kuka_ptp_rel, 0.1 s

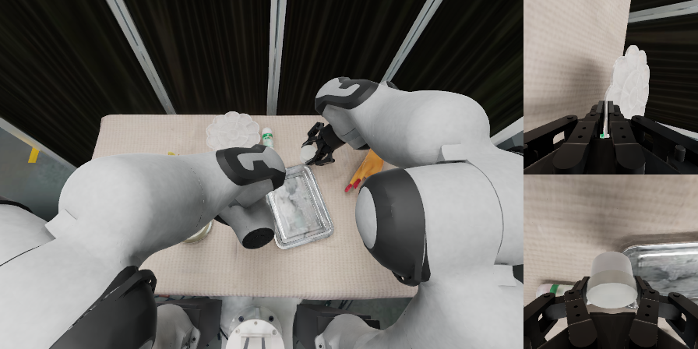R joints 14 25 -12 -122 49 131 -3, 538 -137 78, -8 49 -87, -97 -22 -3, 49. L joints -40 7 10 -149 115 139 71, 477 86 129, 80 24 -55, 53 16 83, 4. Camera 117 -1 893, 39 1 -92, 5 -100 1

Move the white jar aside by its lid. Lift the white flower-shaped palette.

R: PTP_REL {A1 -0.34, A2 2.13, A3 0.09, A4 2.46, A5 0.17, A6 -0.48, A7 0.14}
R: GRIP(9.4)
L: GRIP(0.0)
